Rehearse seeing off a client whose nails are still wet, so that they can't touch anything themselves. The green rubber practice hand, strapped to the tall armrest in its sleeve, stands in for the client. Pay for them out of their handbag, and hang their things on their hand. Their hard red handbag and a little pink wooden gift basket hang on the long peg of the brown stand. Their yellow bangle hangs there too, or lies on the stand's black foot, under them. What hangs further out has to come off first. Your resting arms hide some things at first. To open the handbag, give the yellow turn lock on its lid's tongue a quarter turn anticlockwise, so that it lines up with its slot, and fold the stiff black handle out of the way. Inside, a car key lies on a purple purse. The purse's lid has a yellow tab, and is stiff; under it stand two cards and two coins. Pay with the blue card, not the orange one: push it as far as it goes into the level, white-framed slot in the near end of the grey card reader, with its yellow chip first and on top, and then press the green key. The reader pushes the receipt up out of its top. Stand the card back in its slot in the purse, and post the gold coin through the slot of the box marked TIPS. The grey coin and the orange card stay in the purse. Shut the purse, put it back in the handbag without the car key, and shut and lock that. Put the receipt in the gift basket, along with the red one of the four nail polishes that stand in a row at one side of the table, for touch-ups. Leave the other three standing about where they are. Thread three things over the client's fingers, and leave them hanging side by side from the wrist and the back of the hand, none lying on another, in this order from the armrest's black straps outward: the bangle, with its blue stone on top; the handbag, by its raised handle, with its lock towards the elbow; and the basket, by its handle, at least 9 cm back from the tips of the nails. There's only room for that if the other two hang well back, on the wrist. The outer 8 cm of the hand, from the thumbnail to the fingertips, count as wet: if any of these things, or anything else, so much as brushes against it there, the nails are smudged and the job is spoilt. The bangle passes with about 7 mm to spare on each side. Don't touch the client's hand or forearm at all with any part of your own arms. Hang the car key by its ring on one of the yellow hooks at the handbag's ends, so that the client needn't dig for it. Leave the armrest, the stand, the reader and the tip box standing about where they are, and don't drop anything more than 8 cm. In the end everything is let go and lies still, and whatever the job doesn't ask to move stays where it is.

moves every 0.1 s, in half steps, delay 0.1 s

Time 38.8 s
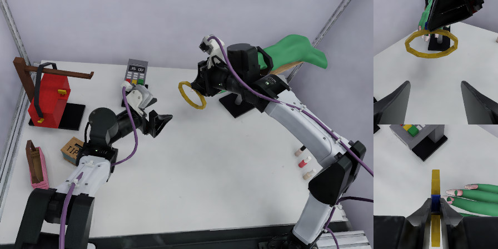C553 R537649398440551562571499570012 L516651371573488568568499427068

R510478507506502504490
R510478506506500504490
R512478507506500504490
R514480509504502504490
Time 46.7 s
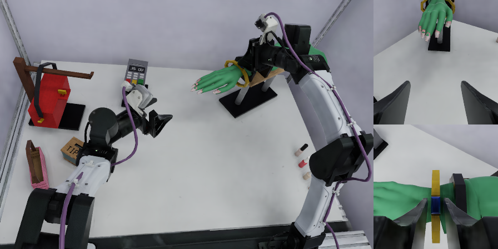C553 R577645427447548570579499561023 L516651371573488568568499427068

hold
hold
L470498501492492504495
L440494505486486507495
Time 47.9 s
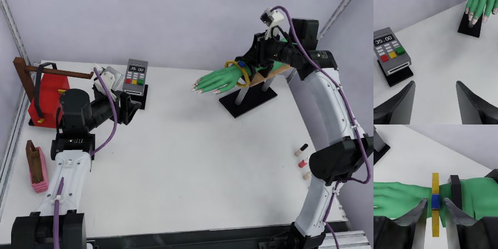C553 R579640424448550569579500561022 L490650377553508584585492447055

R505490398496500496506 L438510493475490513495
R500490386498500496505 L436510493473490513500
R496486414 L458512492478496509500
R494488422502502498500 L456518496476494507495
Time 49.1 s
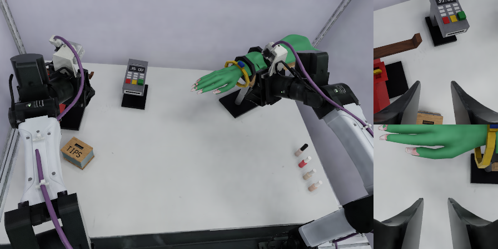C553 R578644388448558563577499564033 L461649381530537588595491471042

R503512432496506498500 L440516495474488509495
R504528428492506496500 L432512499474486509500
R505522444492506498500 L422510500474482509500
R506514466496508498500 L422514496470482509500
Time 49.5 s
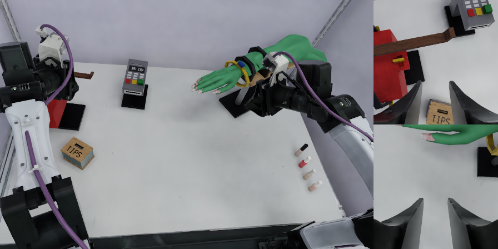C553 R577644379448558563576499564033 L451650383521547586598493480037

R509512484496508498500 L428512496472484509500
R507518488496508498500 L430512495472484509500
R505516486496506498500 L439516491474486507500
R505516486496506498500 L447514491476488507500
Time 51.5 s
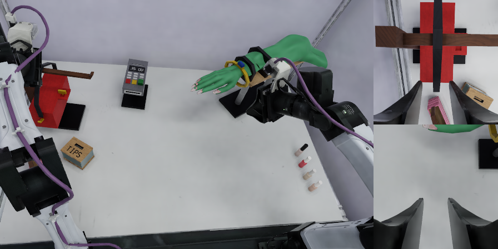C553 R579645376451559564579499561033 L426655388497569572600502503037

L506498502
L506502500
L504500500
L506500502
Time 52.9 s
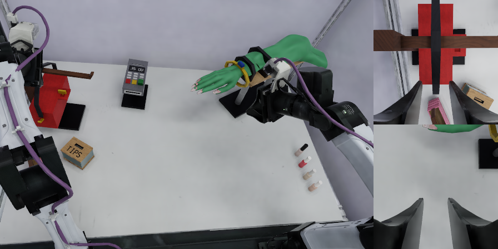C553 R579645376451559564579499561033 L426657389499569572600501501037

L499518522
L497516522
L499518522
L497520522
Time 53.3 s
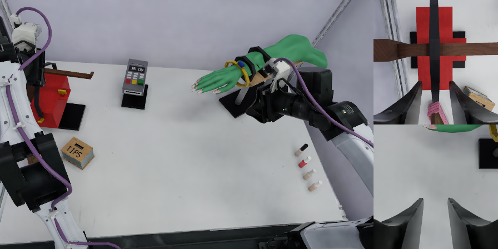C553 R578645376451559564579499561033 L426658391499569572600501500037

L497520522
L497516518
L497512512
L496510508
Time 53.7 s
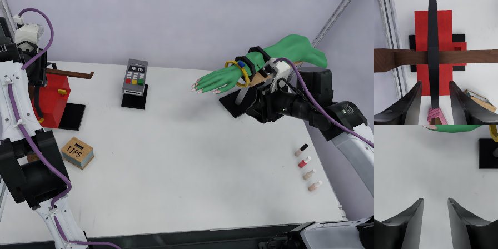C553 R578645376451559564579499561033 L427660393500569572600501499037

L494508506
L496508506
L496508506
L496508504
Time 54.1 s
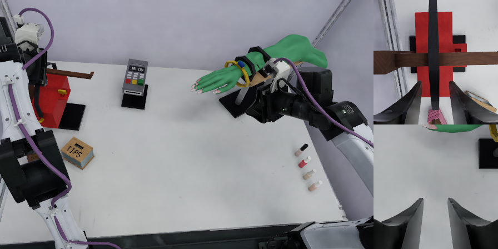C553 R578645376451559564579499561033 L427660394499568573600501500037

L498510502
L498510498
L498510498
L498506498
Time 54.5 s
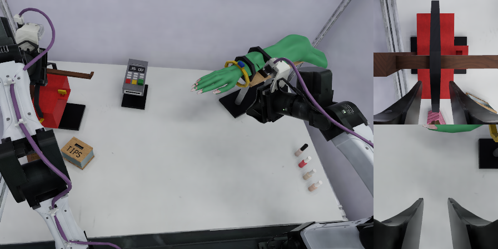C553 R578645376451559564579499561033 L426661394498569573600501502037

L500500500
hold
hold
L500500500500502500463
L500500500500502500463
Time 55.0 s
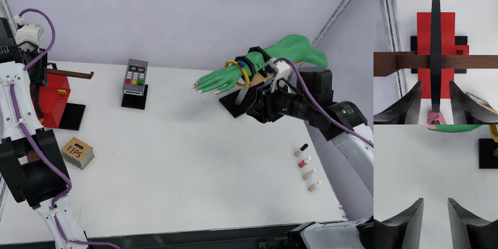C553 R578645376451559564579499561033 L426661394497569572600502502024

L500500500500502500477
L500500500500502500489
L500500500500502500489
L500500500500502500489
L500472500
L502444498
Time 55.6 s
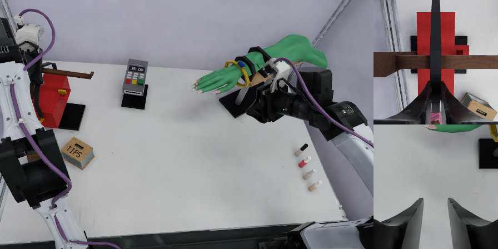C553 R578645376451559564579499561033 L426661394498569572600501502012

L504418498
L506394496
L538402492506500504490
L570426489506500502490
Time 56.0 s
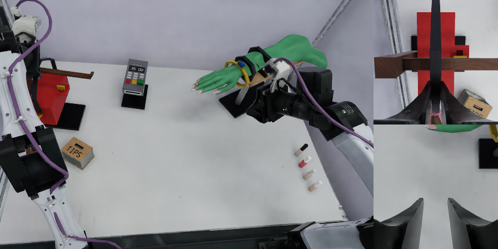C553 R578645376451559564579499561033 L425654396498571571600500502012

L575460484
L589464482504496500490
L585444482510492504490
L563428483516490507490
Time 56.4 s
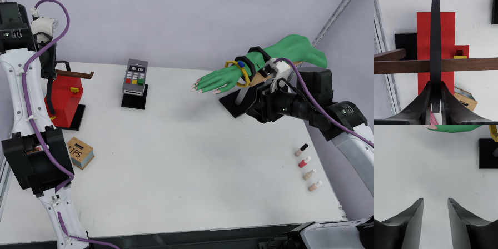C553 R578645376451559564579499561033 L439658394502577564600497500012

L566414493524488509490
L568418499526488507490
L554428499522488507490
L564432501522488505490
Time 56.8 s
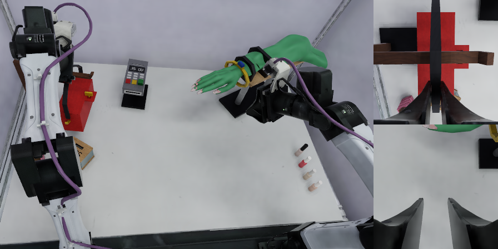C553 R578645376451559564579499561033 L449656393500576565600499501012

L568434503522488505490
L554436497522486505490
L564432497522488503490
L566428499524486503490
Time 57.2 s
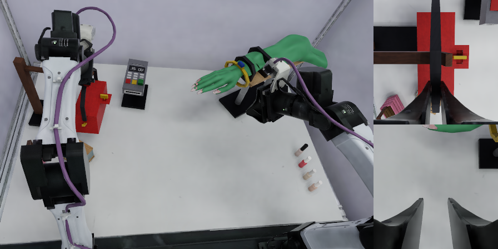C553 R578645376451559564579499561033 L461656393499577564600499502012

L544430500524486505490
L542434494522482505490
L537436488520478505490
L532442460518468509490
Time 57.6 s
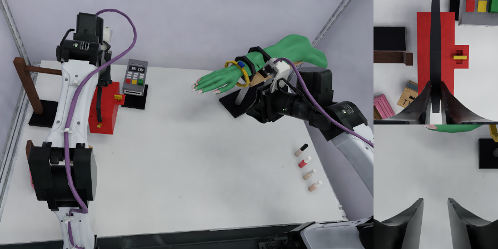C553 R578645376451559564579499561033 L472655393497577564600500505012

L527446435517460513490
L518446427517460511490
L514444425518458509490
L514452427520456505490
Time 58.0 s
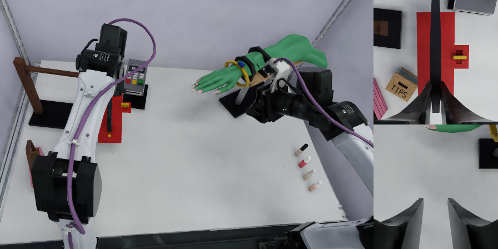C553 R578645376451559564579499561033 L480655384486577563598505517012

L522470421518454503490
L515472435516462501490
L517476437518460501490
L513478437520456501490
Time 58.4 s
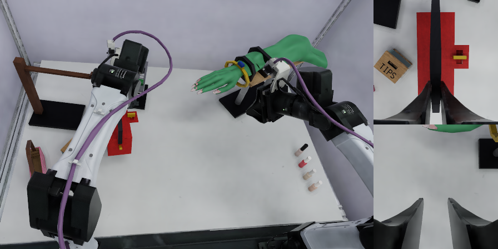C553 R578645376451559564579499561033 L487657375478576561596505529012

L518486425518452503490
L513480437518460503490
L513480439518458501490
L509484437518456503490
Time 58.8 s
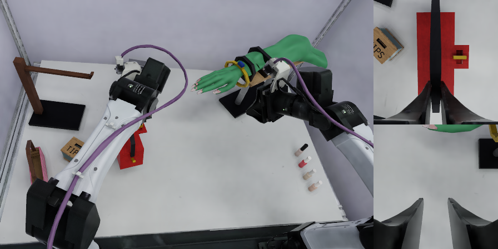C553 R578645376451559564579499561033 L495660366471576558591504541012

L514490427518452505490
L509486437516460505490
L507488436516460505490
L499488442516458505490
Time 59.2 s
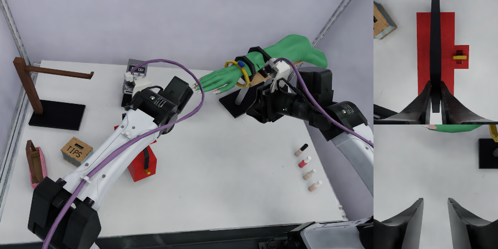C553 R578645376451559564579499561033 L503662358465576554585502552012

L497490442516458509490
L499494448514464509490
L488492465513470511490
L477494479513474511490
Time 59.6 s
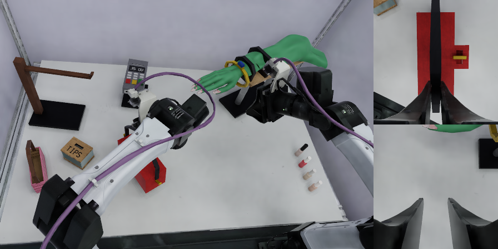C553 R578645376451559564579499561033 L508664350459576551578501562012

L471494487515480513490
L470494491515484513490
L472498491513488515490
L472498493511490515490
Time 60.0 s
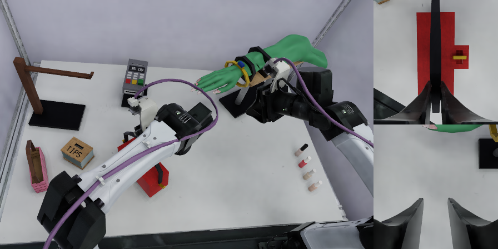C553 R578645376451559564579499561033 L508667348456576548573500568012

L474496495511490515490
L474496497511492515490
L474496497511492515490
L472492497511494515490
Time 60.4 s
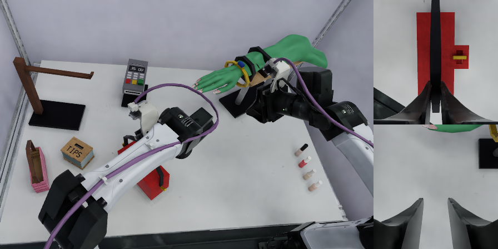C553 R578645376451559564579499561033 L509670347455576547571500570012

L472488501513494515490
L472486501511496515490
L470484501511496515490
L470484501509496516490
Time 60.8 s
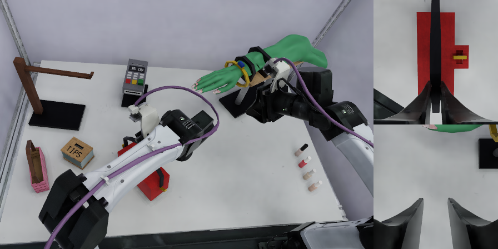C553 R578645376451559564579499561033 L509670347454575547571499571012

L470484501509496516490
L472482501509498514490
L476482503509498512490
L482484501506498510490
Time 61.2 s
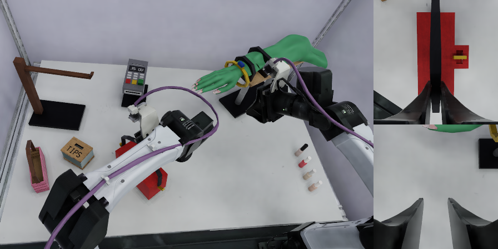C553 R578645376451559564579499561033 L508670347451573548570500571012

L488486501504500506490
L492490498
L498492500
L500494500
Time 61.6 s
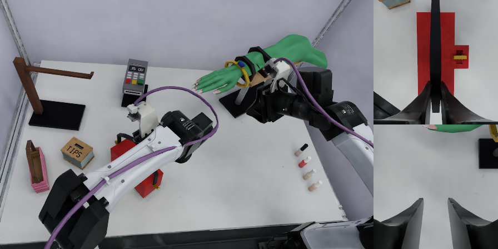C553 R578645376451559564579499561033 L506669347448570549570501572012

L502496500
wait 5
L502506500
L502512500
L502518500
L500524500500500498490
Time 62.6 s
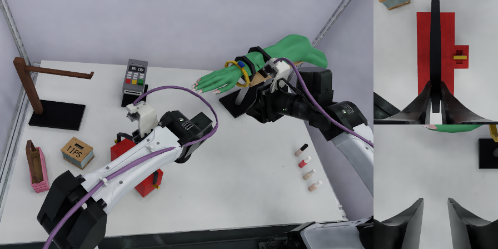C553 R578645376451559564579499561033 L505669347448570549570501572012

L500526500
L502522502
L504516504
L504510504
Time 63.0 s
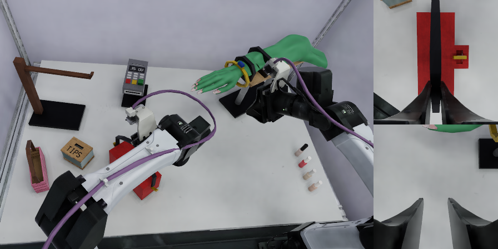C553 R578645376451559564579499561033 L505672346448570549570501572012

L504508504
L504508502
L502508502
L502508502
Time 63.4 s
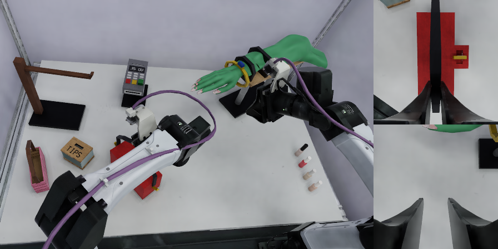C553 R578645376451559564579499561033 L505672347449570549570501572012

L502506500
L502504500
L502504500
L502504502
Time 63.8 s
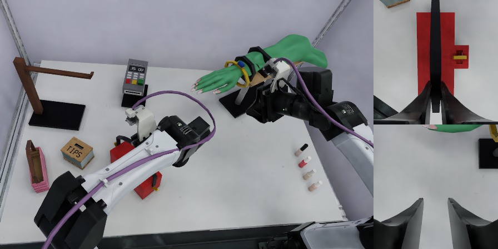C553 R578645376451559564579499561033 L505672347449570550570500572012

L504504502
L504504502
L504504500
hold
L500504498
L500504498
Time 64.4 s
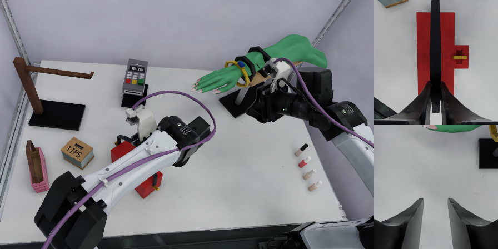C553 R578645376451559564579499561033 L505672347449570550570499572012

hold
L502504498498500500529
L500504498498500500529
L500504498498500500526
L500504498
L500504496
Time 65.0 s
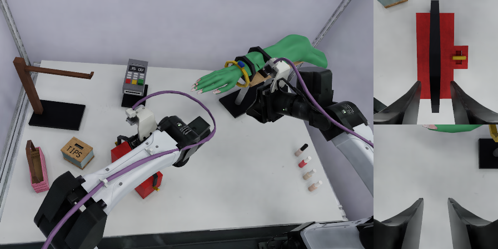C553 R578645376451559564579499561033 L506672347449570550570499572040

L500504498
L500502498
R471502487502498502500 L511484485
R445506477502496504500 L525468471
R441506475504496504500 L527464471
R433512473 L507452476502504496500
R435518477504504504500 L475448479500508498500
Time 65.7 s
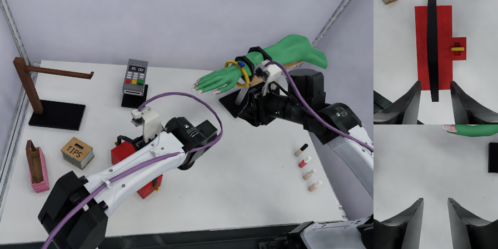C553 R570646371448559561575499566033 L510669344451570552572500569040

R425520474504504506500 L457440478500512498500
R443518483502504506500 L461444482502512496500
R443520487502506506500 L445450487500518498500
R439524489502508504500 L431462491496524500500
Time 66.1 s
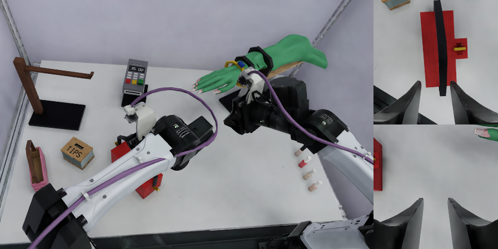C553 R560648366446558561574499567033 L504661342454570555575497566040

R423528480502504504500 L416468496494530502500
R437526483 L442472499498528500500
R441526487502506504500 L448474509500534500500
R439524487504508504500 L449482517498538500500
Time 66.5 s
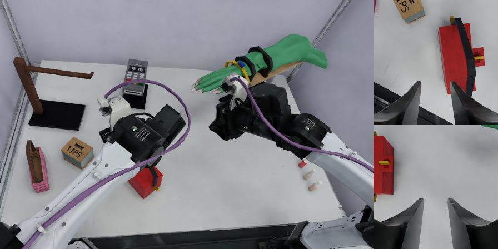C553 R550651362444558560573499569033 L491657340459570558581499559040

R423526478504504504500 L433488523498542500500
R437524483 L453484522502536500500
R439522485502506504500 L461480526504542500500
R437514487504508508500 L462480532504546500500
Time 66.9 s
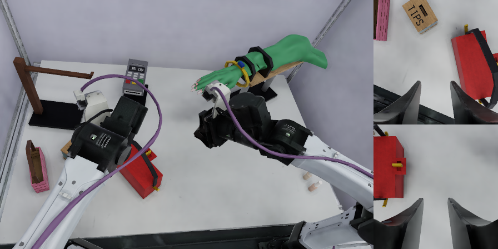C553 R540655358443558558571498570033 L479657340463572559585501552040

R423510478506506510500 L440484535504546498500
R433504483504504510500 L455482530506540498500
R433498485506504510500 L470476532510546500500
R429490487507506512500 L478476535510548500500
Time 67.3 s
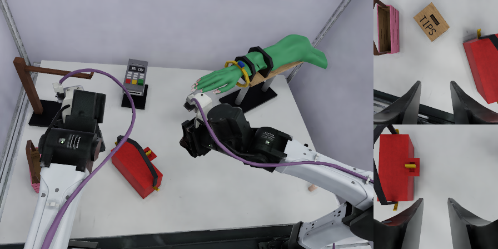C553 R530661353444559557570498571033 L467657341472574561592502540040

R413488480509504514500 L462476536510546500500
R429490483507504512500 L470478532512534499500
R433496483507504512500 L496476532512530499500
R439492487505506512500 L514472531514526499500
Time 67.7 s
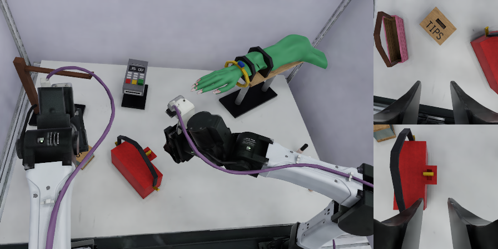C553 R520663349442558557569497573033 L460657341478575562595502530040

R433488487507506512500 L515472529516518499500
R433488483505504512500 L511472527516512499500
R451490490504504510500 L509472528516510499500
R462492500504506510500 L505474524514506499500
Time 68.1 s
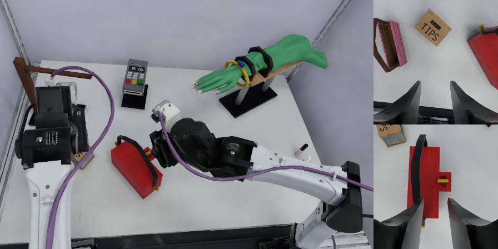C553 R512664346440556557568498573033 L461657342483575564597502525040

R468490506504506510500 L503478518510504500500
R466490508504506510500 L501482512508502500500
R468492506504504510500 L500486506
R470492503504504508500 L500494502
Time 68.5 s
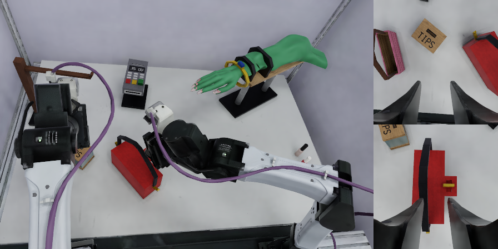C553 R508665346440556557568498573033 L462654345485571569598500521040

R472490503504504508500
R470488503504504510500
R472488503504504510500
R478488503504504508500
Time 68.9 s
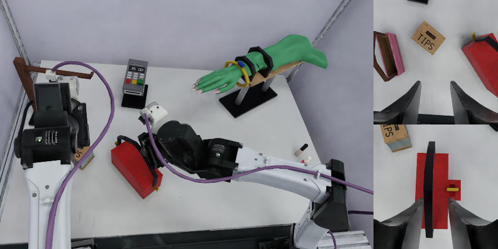C553 R505666346440555558568498573033 L462653345485571569598500521040

R484486503504504508500
R486484503504504508500
R488484503502504508500
R490484502502504508500
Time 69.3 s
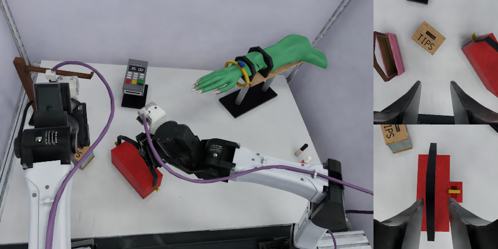C553 R504666346440555558568498573033 L462653345485571569598500521040

R490486500502504506500
R492490500502504504500
R496496500
hold
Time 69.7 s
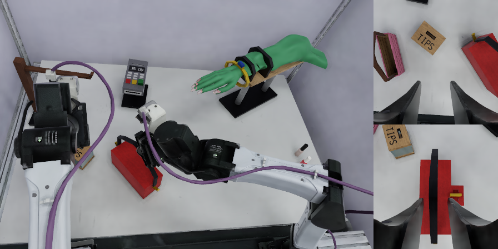C553 R502664346439552560569499572033 L462653345485571569598500521040

R502504502
R502504502
R502504502
R502504502
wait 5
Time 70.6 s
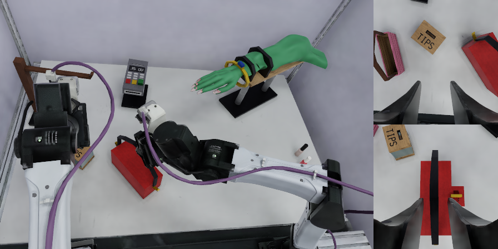C553 R502664347439552560570499572033 L462654345485571569598500521040

R496510506
R490518508
R487522513
R486514509
R486504509
R487496511
